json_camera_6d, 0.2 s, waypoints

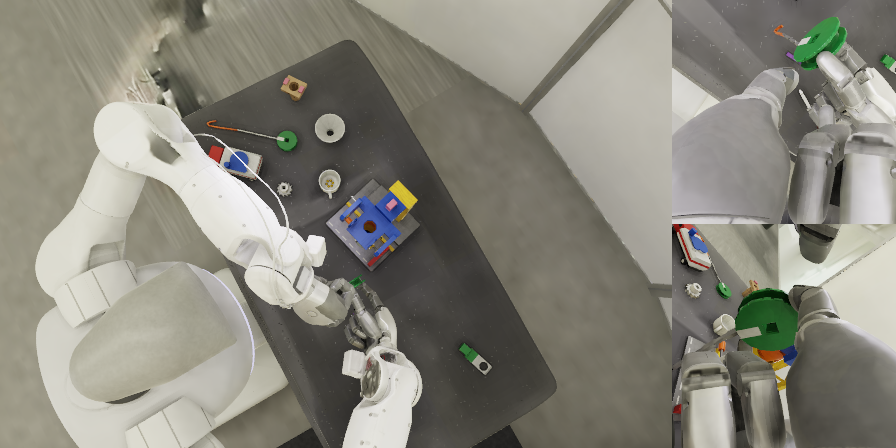R 32 143 1022, -67 -72 15, -19 -3 -98, 55, tips -54 -65 199, -52 -132 198, -23 -77 97, -4 -81 91, 15 -88 82. L 0 146 956, 42 -13 90, 53 84 -13, 36, tips -46 76 198, -44 121 198, -21 75 100, -1 76 94, 18 83 84. Camera 1322, 0 -16 -99
{"right": {"position": [0.032, 0.143, 1.022], "rotation": [-0.713, 0.691, 0.115, -0.189, -0.031, -0.982], "gripper": 0.055, "thumb": [-0.054, -0.065, 0.199], "index": [-0.052, -0.132, 0.198], "middle": [-0.023, -0.077, 0.097], "ring": [-0.004, -0.081, 0.091], "little": [0.015, -0.088, 0.082]}, "left": {"position": [0.000, 0.146, 0.956], "rotation": [0.735, -0.528, -0.425, 0.529, 0.839, -0.128], "gripper": 0.036, "thumb": [-0.046, 0.076, 0.198], "index": [-0.044, 0.121, 0.198], "middle": [-0.021, 0.075, 0.100], "ring": [-0.001, 0.076, 0.094], "little": [0.018, 0.083, 0.084]}}

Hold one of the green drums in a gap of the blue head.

{"right": {"position": [0.032, 0.143, 1.022], "rotation": [-0.713, 0.691, 0.117, -0.190, -0.031, -0.981], "gripper": 0.012, "thumb": [-0.054, -0.065, 0.199], "index": [-0.052, -0.132, 0.198], "middle": [-0.023, -0.077, 0.097], "ring": [-0.004, -0.081, 0.091], "little": [0.015, -0.088, 0.082]}, "left": {"position": [0.000, 0.146, 0.956], "rotation": [0.735, -0.528, -0.426, 0.528, 0.839, -0.128], "gripper": 0.035, "thumb": [-0.046, 0.076, 0.198], "index": [-0.044, 0.121, 0.198], "middle": [-0.021, 0.075, 0.100], "ring": [-0.001, 0.076, 0.094], "little": [0.018, 0.083, 0.084]}}
